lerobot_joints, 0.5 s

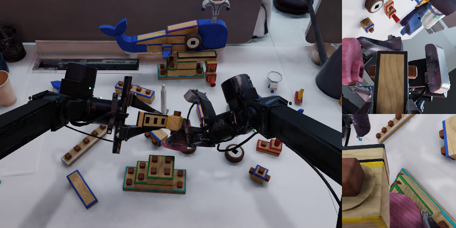R joints 20 115 88 -31 -48 7, 403 -17 132, 5 82 -57, 47 -52 -71, 58. L joints -14 113 86 -17 64 -93, 423 35 187, 7 -95 -30, 75 -15 65, 31. Camera 6 2 707, 64 0 -77, 1 -100 1
{"right_j1.pos": 19.7, "right_j2.pos": 114.8, "right_j3.pos": 87.8, "right_j4.pos": -31.1, "right_j5.pos": -48.0, "right_j6.pos": 7.4, "right_grip.pos": 66, "left_j1.pos": -14.2, "left_j2.pos": 113.2, "left_j3.pos": 86.2, "left_j4.pos": -17.5, "left_j5.pos": 63.6, "left_j6.pos": -93.2, "left_grip.pos": 35}

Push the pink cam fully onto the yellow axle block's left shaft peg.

{"right_j1.pos": 19.4, "right_j2.pos": 115.6, "right_j3.pos": 90.3, "right_j4.pos": -33.3, "right_j5.pos": -48.0, "right_j6.pos": 7.0, "right_grip.pos": 53, "left_j1.pos": -14.2, "left_j2.pos": 113.2, "left_j3.pos": 86.2, "left_j4.pos": -17.5, "left_j5.pos": 63.6, "left_j6.pos": -93.2, "left_grip.pos": 20}
